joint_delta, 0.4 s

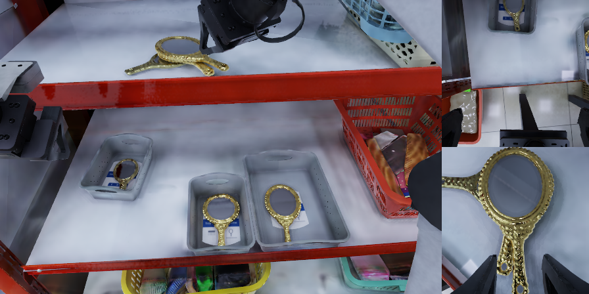R joints 33 104 129 -72 -9 -8, 359 37 387, 48 50 -72, 71 -71 -2, 35. L joints 23 61 83 -88 9 20, 190 282 309, 43 1 -90, 2 -100 0, 90. Camera -85 3 567, 75 5 -66, 5 -100 -2

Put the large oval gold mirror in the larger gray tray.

R506545566392529498499
